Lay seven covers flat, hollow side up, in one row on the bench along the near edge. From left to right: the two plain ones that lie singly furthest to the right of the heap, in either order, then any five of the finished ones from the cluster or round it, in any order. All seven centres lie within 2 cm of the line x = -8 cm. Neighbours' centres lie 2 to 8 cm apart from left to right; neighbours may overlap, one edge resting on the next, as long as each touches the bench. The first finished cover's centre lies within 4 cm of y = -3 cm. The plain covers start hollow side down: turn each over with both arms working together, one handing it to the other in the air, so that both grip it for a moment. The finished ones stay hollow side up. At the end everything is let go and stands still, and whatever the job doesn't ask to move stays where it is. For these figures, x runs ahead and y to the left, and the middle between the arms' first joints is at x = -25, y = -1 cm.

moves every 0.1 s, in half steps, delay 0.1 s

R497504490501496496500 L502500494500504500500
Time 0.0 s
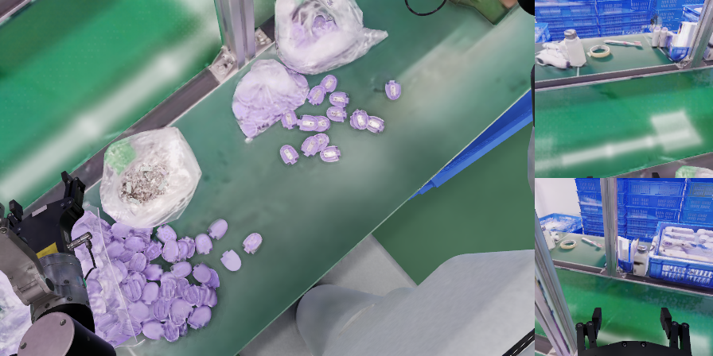C579 R525626361419524553555500584071e607653265 L424659274457554572585499552070e486653160

R497508480500494493500 L504500488500508500500
R488522442503482480500 L507500460503520502500
R483536408505472466500 L512498440506534502500
R480546386508464459500 L509504417502540504500e461408361
R478550375509460454500 L513504412502542504500
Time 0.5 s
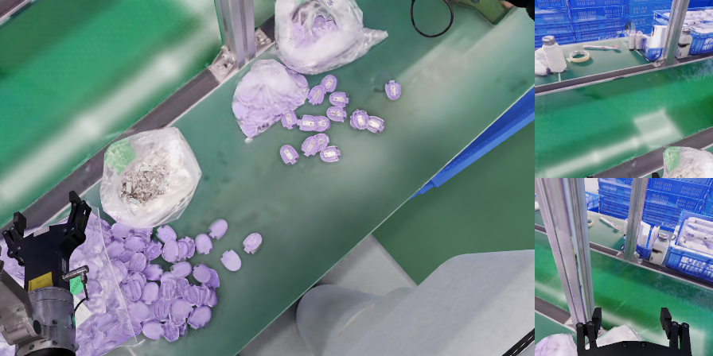C579 R521631345417540539537487592071e616647270 L428657266476549584596496529070e482644144

R460552389507460453500 L513510408502544504500
R445550407507460453500 L513510408503544502500
R445544410509460454500 L512510407502542501500
R449540405511458456500 L512508410503544502500
R458540395512458457500 L511504418503540502500
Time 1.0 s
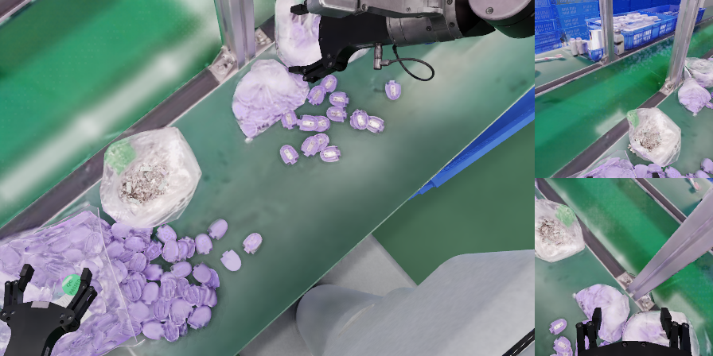C579 R510646318431572513493476597071e624631292 L434657244514543589599499485070e478625125

R468540389511456461500e463344654 L508504426504536501500
R483518435509478474500e474326630 L501502458502520501500
R501530424515478464500e426296630 L494504481499506502500
R509546390517468450500e357288623 L502500487500506500500
R507562366519458437482e281270604 L500502490e484472491
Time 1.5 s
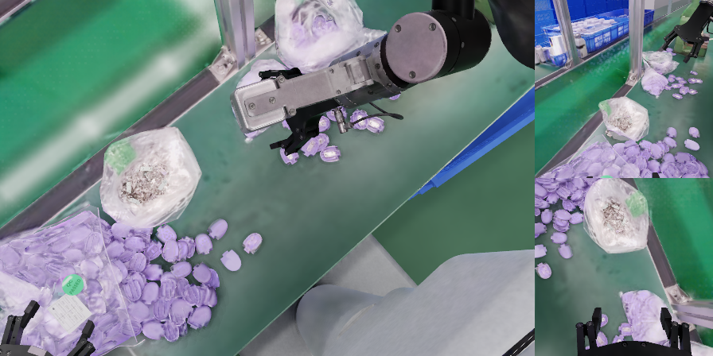C579 R502651293445584497463479590071e606606317 L436657233529542586595500468070e475619122

R508576362526452427482e219278571 L498500496e483468490
R503598378535446422489e180294519 L501504496
R494610404543444422500e172322456
R481596441537456443500e242388419
R472576454522468464500e327454412
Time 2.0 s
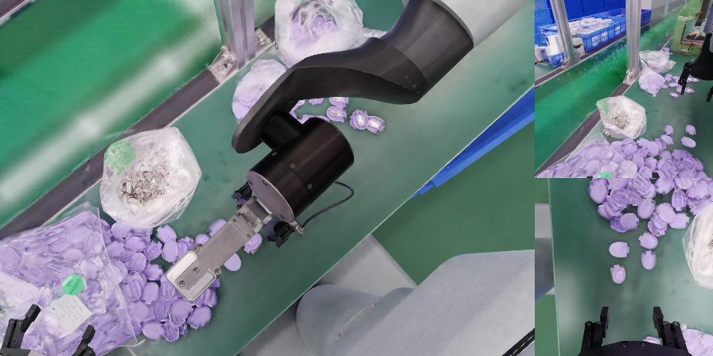C579 R499668264488599494429496570054e562580324 L436657233530542586595500468070e473616121

R482548474509484484500 Le488480496
R492528494 Le486478495
R498516499e485472484 L501504498
R501508498e485456479
R497498510
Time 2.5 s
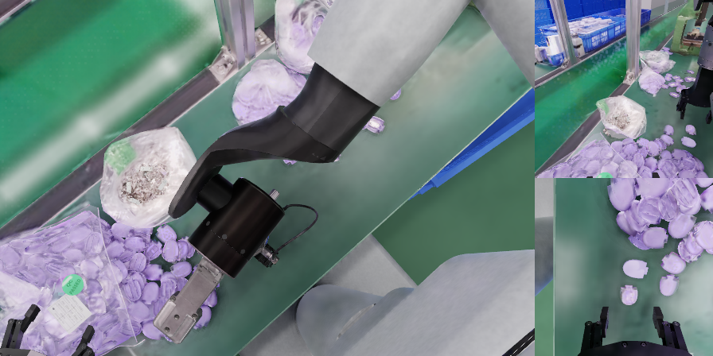C579 R497678259500600499421501562054e541574312 L436657233530542586595500467070e472614121

R498498506
hold
hold
hold
hold
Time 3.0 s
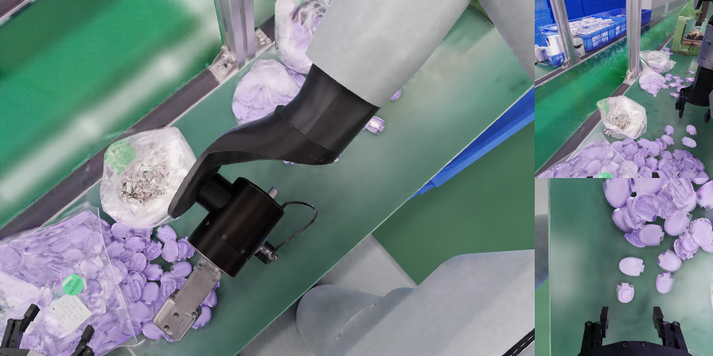C579 R497677260500600501421500562053e540571311 L436657233530542586595500468070e472613121

hold
R500508500500500500485
R501514498500498500485
R504534495500498500490e482496484
R506550495498496499500e477506481
R506546502
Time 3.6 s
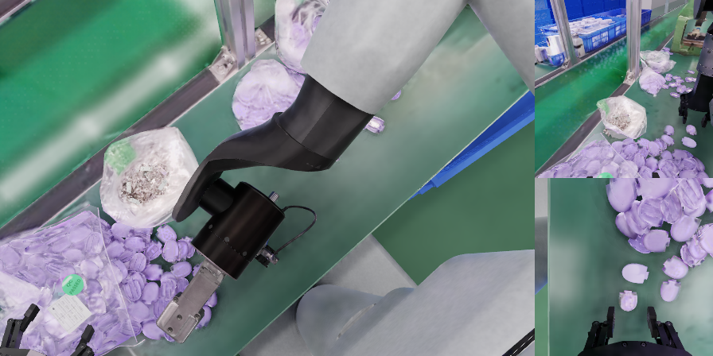C579 R497683259500600500420500560038e538572309 L436657233530542586595500468070e472613121

R506536499
R502526497
R501518498
R500510500
R500506500
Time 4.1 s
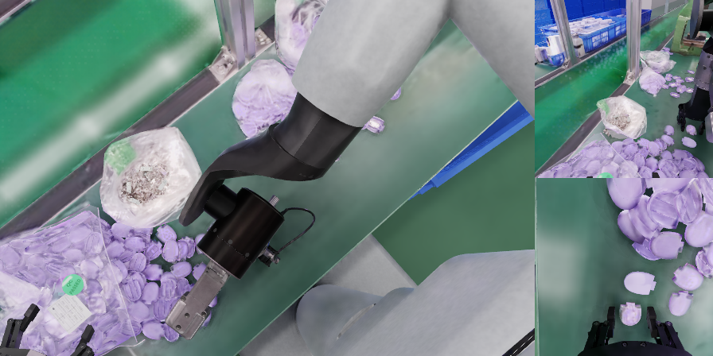C579 R498689259501600500420501560038e536575308 L436657233530542586595500468070e472613121

hold
hold
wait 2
R500506500500500500477
R500508500500500500477
R500506500500500500486
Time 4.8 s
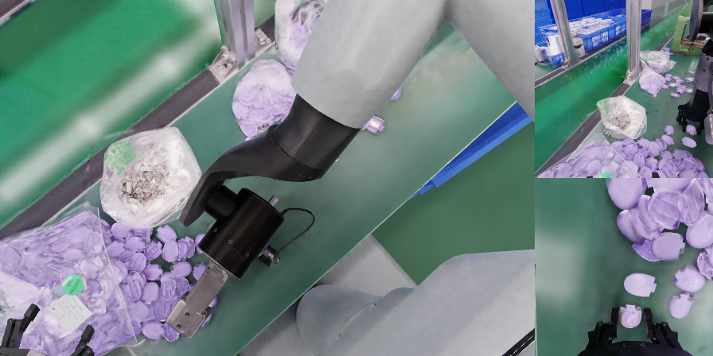C579 R498690259501600500420501560025e536575308 L436657233530542586595500468070e472613121

R500502500500500500491
R500502500500500500491
R500502500500500500491
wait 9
R500496500 L506500502500502497484
R500488500 L512500504499502494484
R500458500497496510490 L535496516499506484490
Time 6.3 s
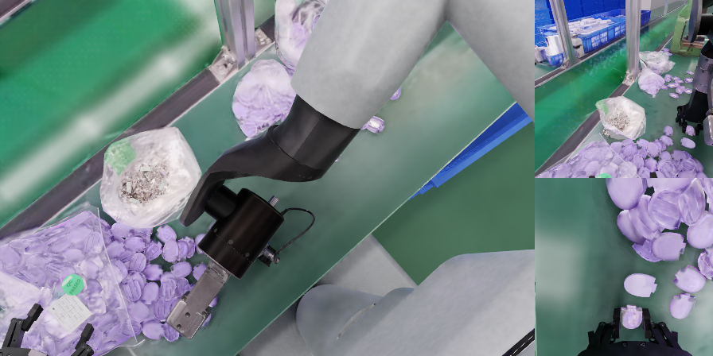C579 R497690259501600500420500560025e539574310 L437657233531541586594498467056e471613121

R500432503493494520490 L557494527497510473500
R497428510483488540490 L574492535495514469500
R496432512474484555490 L579492538497514468500
R509444514472484559490 L579490538498514466500e459488519
R511452516470482560490 L579492538496514465500e455490524
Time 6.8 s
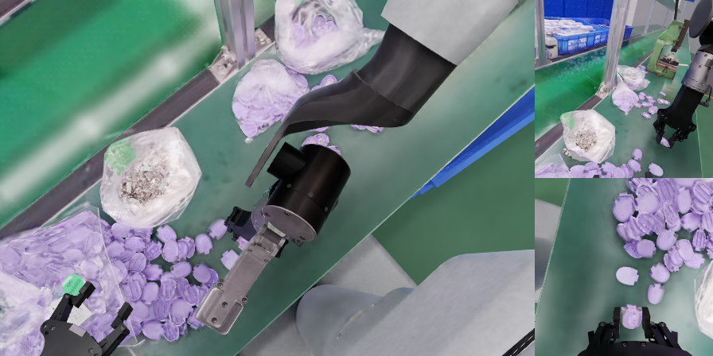C579 R495673259462591481417476550025e562569320 L455655242550531581586470459055e464613124

R514456515470484560490e683550541 L580494537495516466500
R514458518469486559490e682574523 L580490537497516468500
R515462514464486558490 L579488538498514466500
R512464521469486559490 L577486540498514466500
R509466524469486559490e575578486 L579486541499514464500
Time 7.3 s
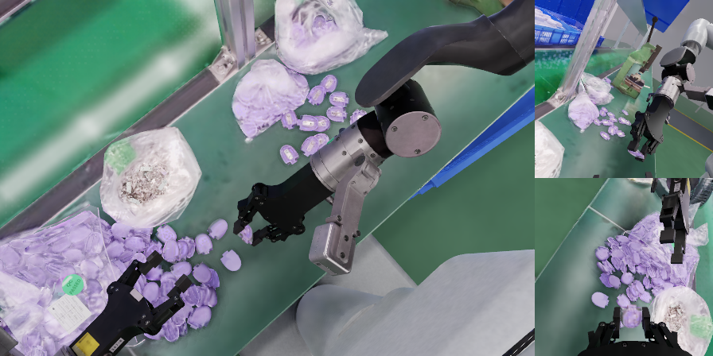C579 R496659261427545449433443547025e597581326 L475654251567516572566443451055e458618132

R509466522469484559490e544590488 L576486541499512464500
R505474521474488548490 L565488536500510470500
R503482512479490539490 L553488529501510476500
R501490506489494522490 L530492517501506486500
R500504503496500505490 L511494508
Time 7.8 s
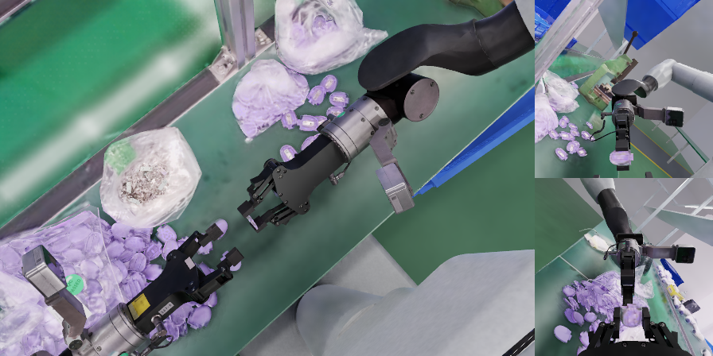C579 R497651264424502435453429553025e603595325 L490652258575500566547429447055e460630140

Re507512498 L503496502
Re507510498 L503496502
hold
hold
hold
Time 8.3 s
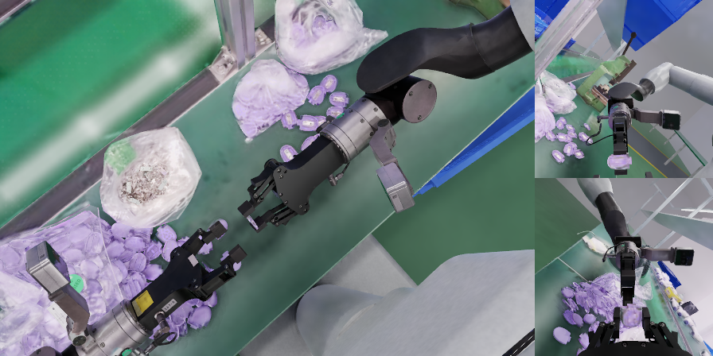C579 R497651264424501435454429553025e603597324 L490652258575500566546429447055e461631140

hold
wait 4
L504502505500500500492
L510502510500500500492
L522504524500500500495
L532506534
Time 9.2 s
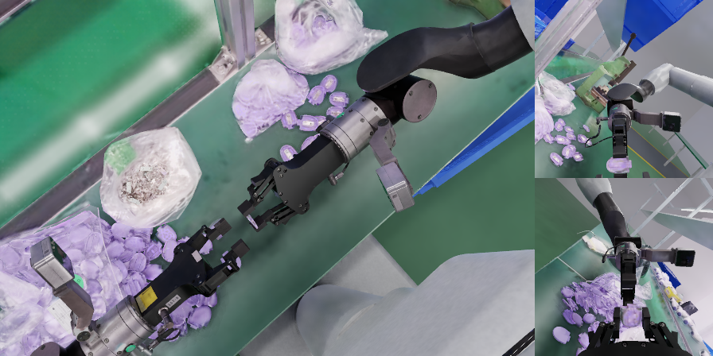C579 R497651264424501435454429553025e603597324 L493652261575500566546429447048e461633142

L532502531
L527500525
L515498514
L506498505
L502502501500500500476
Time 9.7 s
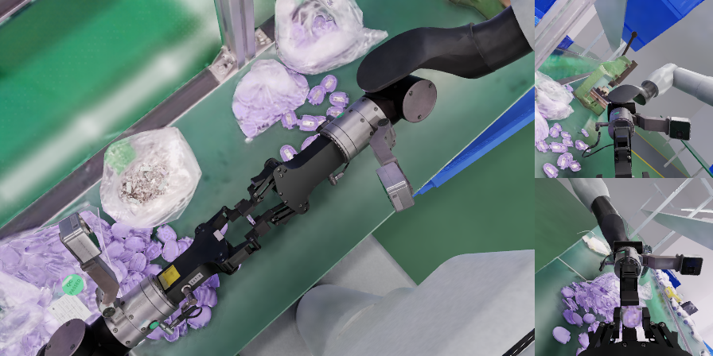C579 R497651264424501435454429553025e603597324 L498652266575499566546429447048e463637146

L502502501500500500476
L500502500499500502484
L500500500500500500491
L500500500500500500491
L500500500500500500491
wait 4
R499500502500500500514
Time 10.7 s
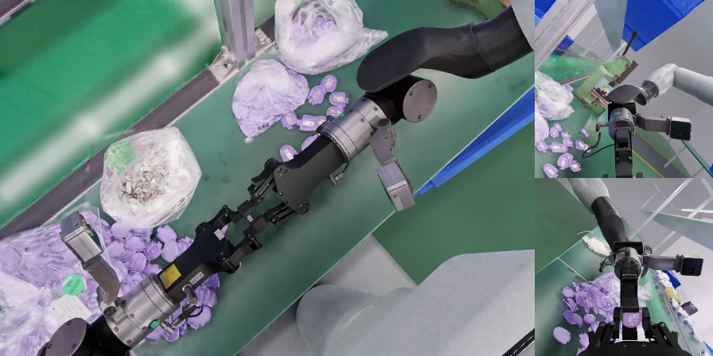C579 R497651264424500435454429553025e603597324 L498652266575499566546429447033e463637146

R499500502500500500514
R500500500500500500510
hold
R506500505 L492502494
R514500511 L485502486
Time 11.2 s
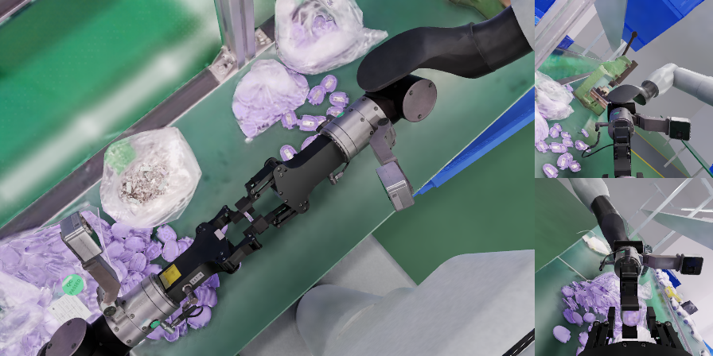C579 R498651265424500435454429554037e604597324 L498652266576499566545429446033e462636145

R527502525502500497500 L475510474494502511490
R537502537505500494500 L466516462490504520490
R530504537510500487515 L481530459480510540490
R517506530513502482515 L497544460473516557490
R513502527515502479509e543474485 L506542462472520561490
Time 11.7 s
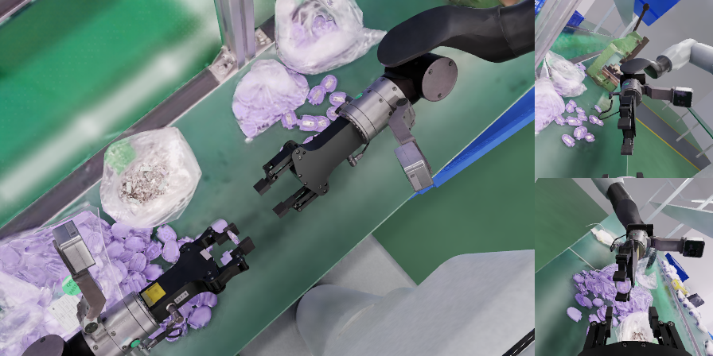C579 R504653272425512435447431549050e612592322 L494659257576528558560436452033e456628143

R513502527517502477500e546478482 L507542463471520563490
R511498528517502480500 L510542463471520566490
R511500526517502480500 L509540464471522566490
R511500526517502480500 L509540464471522563490
R512500524515502479500 L513536470474522563490
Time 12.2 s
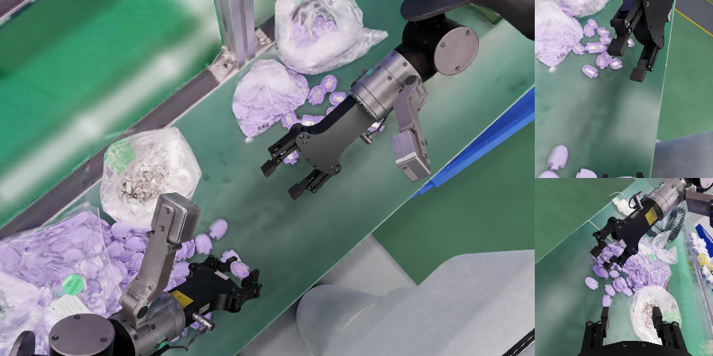C579 R508655278429538440433437540052e620586319 L495672248551581530582465455033e445621152

R511502526515502479500 L501542461470524567490e386364664
R511502526515500479500 L488554452462524581490e412376716
R511500526517500480500 L479562445460524585490e442390736
R511500526517502480500e513498492 L467570433458526591490e470388756
R511500523515502479500 L452572434463522580490e485400715
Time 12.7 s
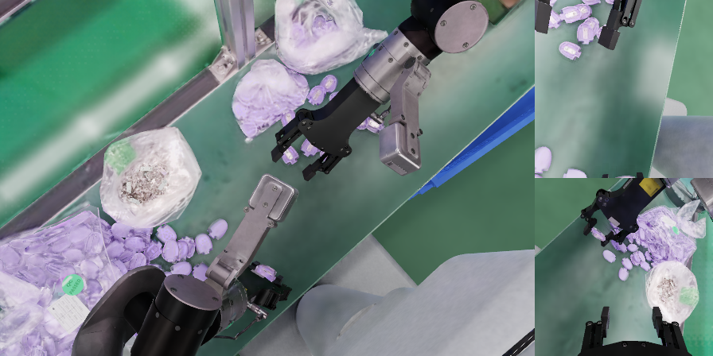C579 R512658285438558447422447532052e623583317 L503677246531594516584480450033e432609175

R510502520514500481500 L438570442470518567490e498416665
R506500515511500488500 L441554462483512547490e505440601
R502498511508500493500 L474530491496506515490
R502498504 L496514499499500502514
L498506496498498499511e501476516
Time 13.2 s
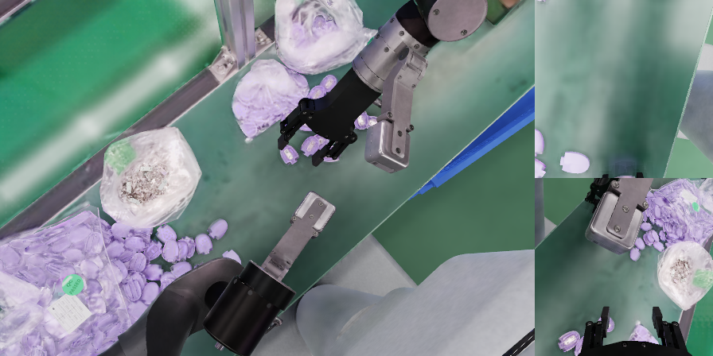C579 R514659289446571454416454528052e624582316 L496689238500600501583500444034e431598201

L498502499500500500507e501474516
L493500502
hold
hold
hold
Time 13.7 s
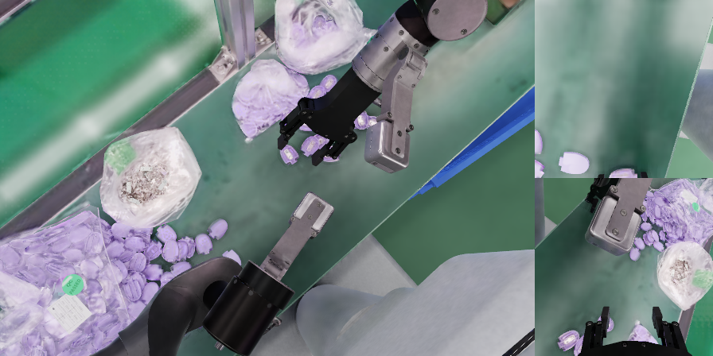C579 R514658289446571454416454528052e624582316 L496690238500600501583500444043e431595203

hold
L500492500
L500484500
R494502495501502496500 L491472506503500500500
R489506492503504492500 L483464513506498499500e493446492
R469514475509512482500 L443458523518494493500e478450409
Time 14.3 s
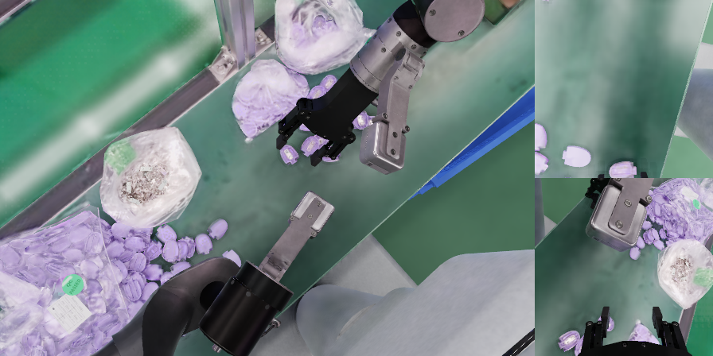C579 R513659288448573456415457529052e618581319 L495685239502600501583499445043e430592195

R453524460514522471500 L402452535531494488500
R441526442517524463500 L376446523539486481500
R436530438520526460500 L365440517546484474500e540466251
R432530434520522460500 L365440497553484472500e588486237
R432532434518524459500e292534495 L362440478559484471500e627516244
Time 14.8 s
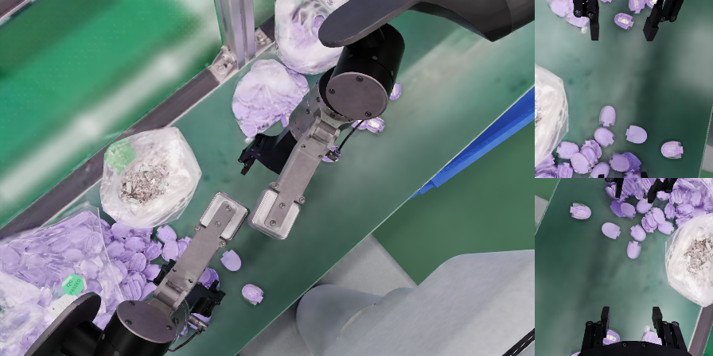C579 R499666278469593481415482548052e585579325 L472673246517593534586503450043e434586158

R429540438520526460500e299552466 L369448455560482470500e653534277
R430548433517526460500 L376460438555480473500e643530344
R443546446514520468500 L397468451549480474500
R454542461511514478500 L405470460547484477500
R473528493510508490500 L416478463540484480500
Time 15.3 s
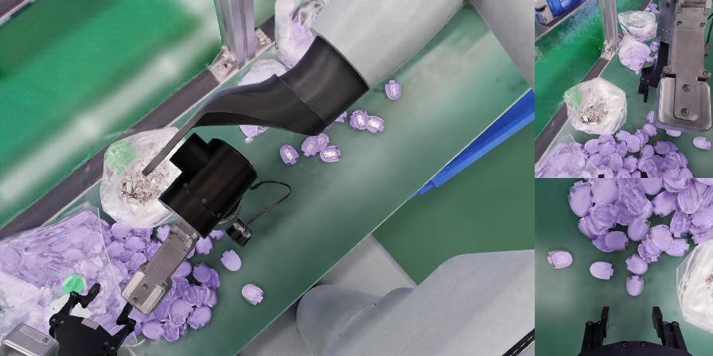C579 R485677264499600498424501565052e545583315 L446660237531557576592502462043e457589123

R488514503505502496500e472472474 L428482466533488482500
R496506505e486464485 L458492479517494490500e491486506
R494500508 L478502489504496498500e488482506
R496500505 L498502496
Re498490496 L500504497
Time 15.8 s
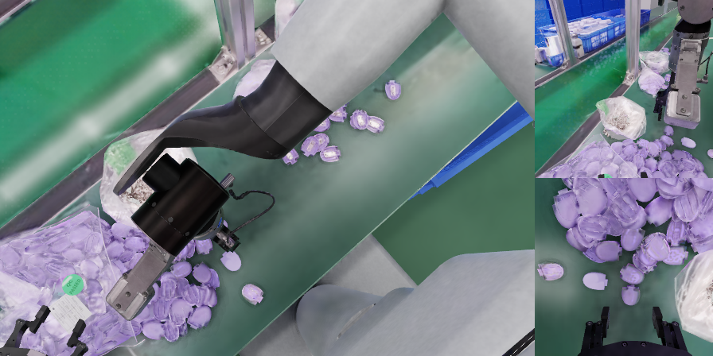C579 R484679264501600500425501566052e537578309 L436657233530542586594500467043e459589122

Re498490496
R498500503
hold
hold
R500508500499500502486
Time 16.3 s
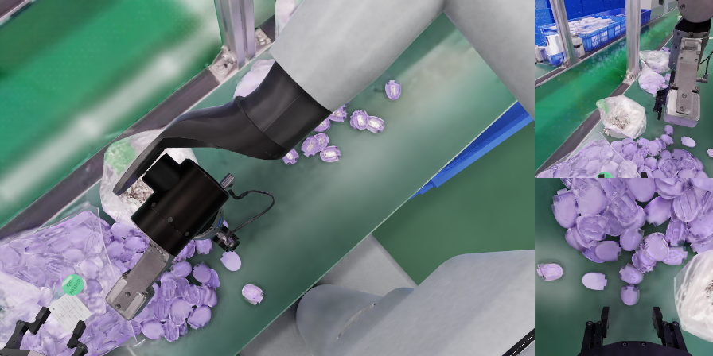C579 R484679264501600500425500566052e537577309 L436657233530542586595500467043e459589122

R499514502500500500486
R503534502500498500491e487494488
R503550500500494500500e482500484
R505546506
R504540501
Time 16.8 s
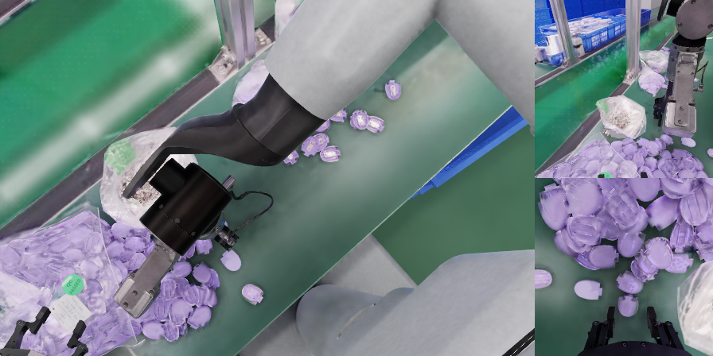C579 R483687265500600501423499564038e535577307 L436657233530542586595500467043e459588122

R504528498
R502516497
R501506498498498499477
R502506497498498499478
R506506499500500500486
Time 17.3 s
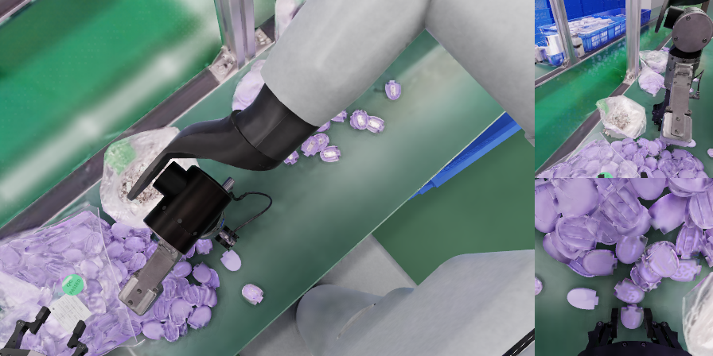C579 R483690265500600500423499563028e534580306 L436657233530542586595500467043e459588122

R506504499501500498491
R507504498500500497491e496494495
R507504498498500499491
R506504499
R506504499
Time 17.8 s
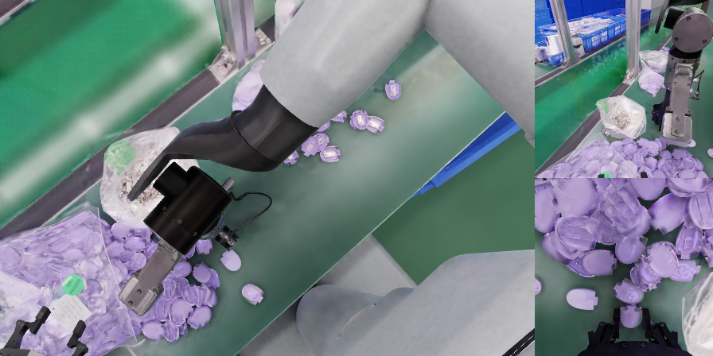C579 R483690265499600501423499563025e533579306 L436657233530542586595500467043e459588122

R507504498
R506504499
R506504499
R506504499
R507504498
R507504498
R506504499
R506496499 L505500504500500497512
R506488499 L511498506499502494512
R507460498495498506490 L535496516497506483507
R508434499493494517490 L560496527497510473500
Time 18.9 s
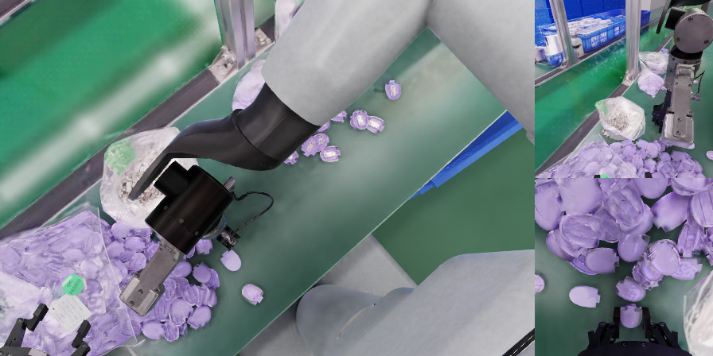C579 R484688265499600500422499563025e536578308 L437657234532541586594496467054e457588123

R512428501483488540490 L575496533497514468500
R517434500476482557490 L581496532496514465500
R532444504472482559490 L584496535496514465500
R535454503470480560490 L584496535495516464500
R538458503470482560490 L584496535495516464500
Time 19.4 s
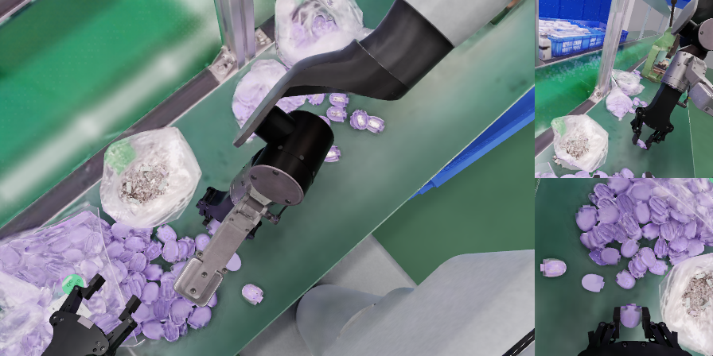C579 R486671264452584475419470551025e568574323 L458654244554528580583465456054e447587133

R538458503470482560490e670556519 L582498533495514466500
R536460505470482560490e659576503 L583496532495516466500
R536466505467484558490 L583496532496516465500
R534466508467484558490 L583496532495516464500e466530562
R534468508469482559490e548570486 L583498529493516465500e474540558
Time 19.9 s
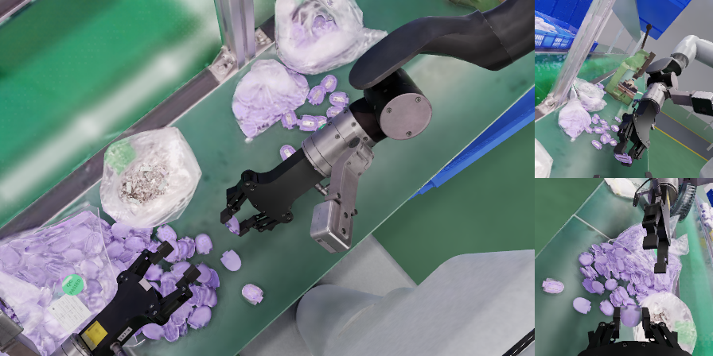C579 R492658264425540447435441548025e599585326 L477652253568513572564443449054e436588147

R527476507476486549490e524570488 L569496528495510469500
R521482508479490539490 L559500521496510475500
R510490503486494522490 L533500512498506486500
R503502500492498507490 L515500504499504494500
hold
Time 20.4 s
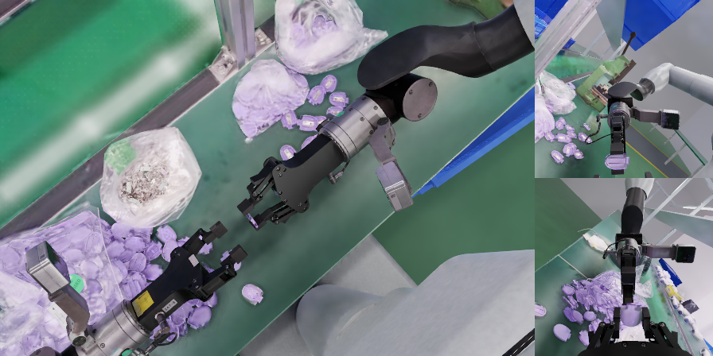C579 R497651265424501435454429553025e604597324 L491651258575500566546429447054e432595158

hold
hold
hold
L505502506500500500493
L509504512500500500493
L522504524500500500495
